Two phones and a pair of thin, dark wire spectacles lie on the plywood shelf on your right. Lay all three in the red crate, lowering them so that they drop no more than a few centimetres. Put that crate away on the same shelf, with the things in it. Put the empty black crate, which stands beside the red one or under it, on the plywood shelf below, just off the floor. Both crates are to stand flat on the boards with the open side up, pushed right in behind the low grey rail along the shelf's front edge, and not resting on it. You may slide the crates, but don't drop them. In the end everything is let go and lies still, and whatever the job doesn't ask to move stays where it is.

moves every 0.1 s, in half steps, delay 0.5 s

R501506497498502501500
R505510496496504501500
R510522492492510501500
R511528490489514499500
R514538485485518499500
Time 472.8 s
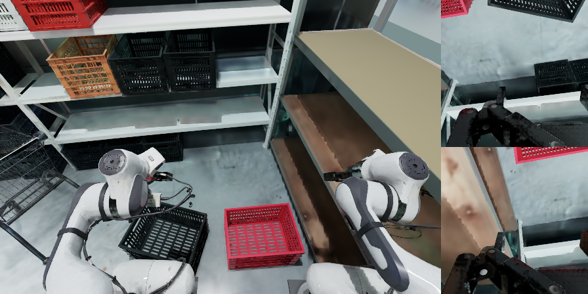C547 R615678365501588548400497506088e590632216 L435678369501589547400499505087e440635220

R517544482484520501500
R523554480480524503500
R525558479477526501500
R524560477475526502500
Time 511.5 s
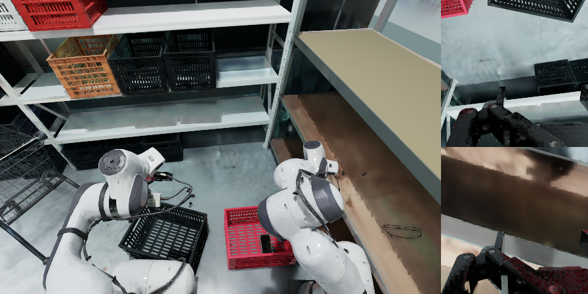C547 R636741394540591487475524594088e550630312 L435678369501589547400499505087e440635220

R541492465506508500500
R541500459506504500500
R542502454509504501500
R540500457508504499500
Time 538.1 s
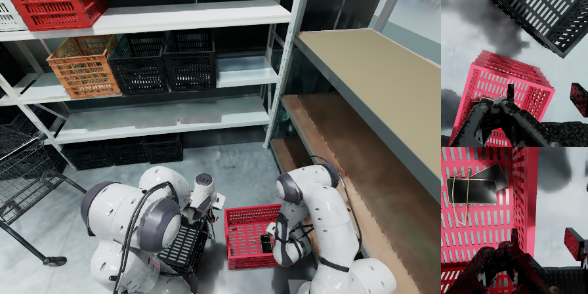C547 R579826341500600491507491401059e576660351 L482762367497600504459495591067e454608299

L533558480497510499500
L533556480498510501500
L535554478498510501500
L537554479499508498500
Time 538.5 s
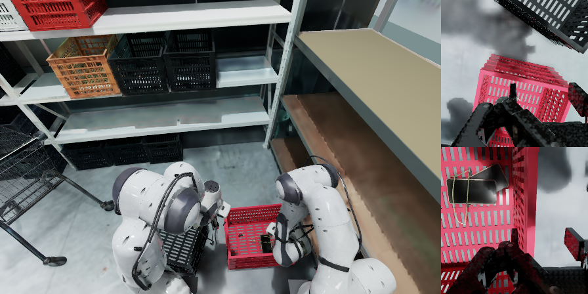C547 R579826341500600491507491401059e576660351 L489775362496600500470499595064e465614312

L535554480499506498500
L535554478500506500500
L540552476500506500500
L542552473501506497500
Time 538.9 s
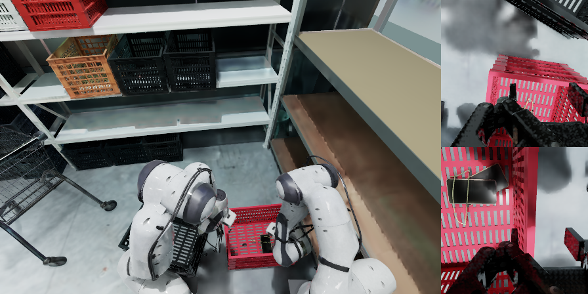C547 R579826341500600491507491401059e576660351 L496787358496600498478501597064e474621321

L536552475
L538552476501504497500
L540552476501506497500
L540552474501504497500
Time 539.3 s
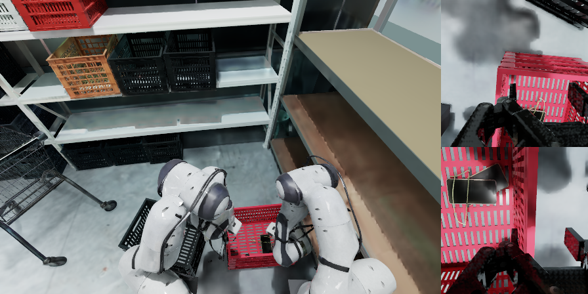C547 R579826341500600491507491401059e576660351 L503798352496600498483501598064e483630327

L538552475502504499500
L525530487
L521526489502502499500
L518526490
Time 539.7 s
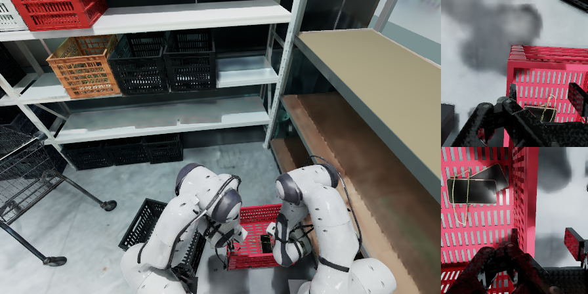C547 R579826341500600491507491401059e576660351 L511809346498600499487501599064e493640329

L522536484501504497500
L518524490
L511514494
L509512497
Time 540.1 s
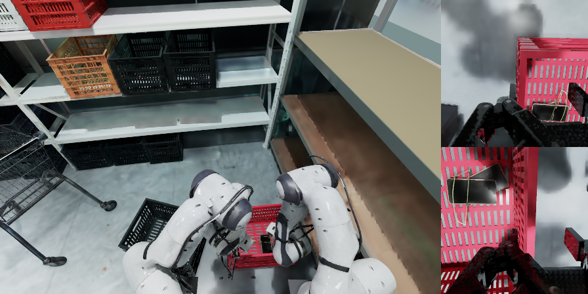C547 R579826341500600491507491401059e576660351 L517816342499600499489500599064e501649329

L512516492
L512516492500502500500
L511512494
L509512497
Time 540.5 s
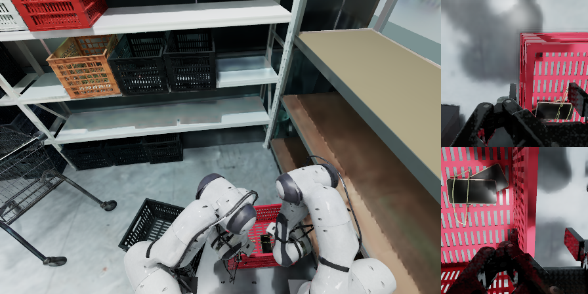C547 R579826341500600491507491401059e576660351 L520821340500600500491500600064e505653328

L509514495
L510512492
L507508496
hold
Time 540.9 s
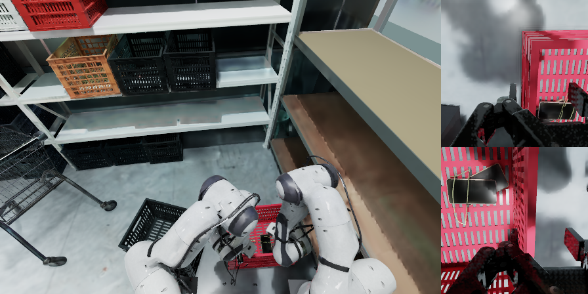C547 R579826341500600491507491401059e576660351 L522824339500600500492500600064e506655328

hold
hold
R500512500 L499512503500502500500
R500524500 L499524503
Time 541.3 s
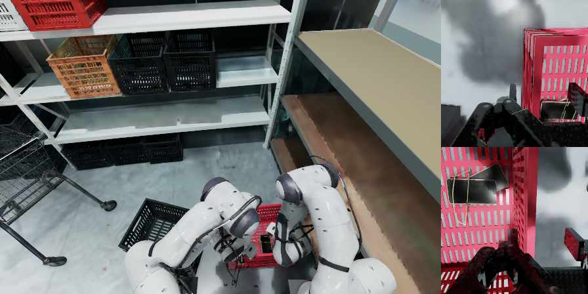C547 R579826341500600491506491401059e576660351 L524826337500600500492500600064e508658327

R498548501 L499546503
R497560503 L501560504
R497562503 L501564504
R497556503 L501556504
R498530501 L501530504
